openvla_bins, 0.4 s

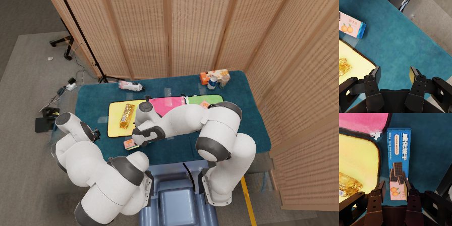R -190 131 1164, -23 49 84, 32 85 -41, 33. L -451 173 1083, 4 46 89, -71 64 -30, 52. Camera 1228, -2 -46 -89

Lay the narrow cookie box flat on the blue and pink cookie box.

128 128 128 128 128 128 99 128 128 128 128 128 129 155
